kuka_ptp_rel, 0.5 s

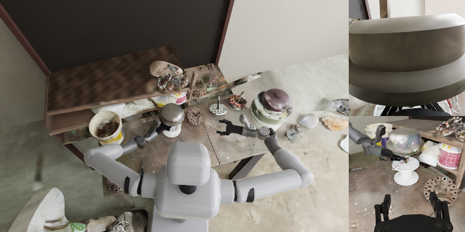R joints 73 72 -102 -84 76 -23 59, 427 -200 208, 23 95 -19, 97 -23 0, 72. L joints -57 58 103 -93 -66 -37 0, 499 104 125, 70 -72 -1, -72 -70 -1, 15. Camera -192 46 1324, 52 3 -85, 7 -100 1

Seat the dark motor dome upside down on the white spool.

R: GRIP(71.9)
L: PTP_REL {A1 1.22, A2 -1.63, A3 0.27, A4 2.54, A5 0.16, A6 -1.57, A7 -0.26}
L: GRIP(0.0)
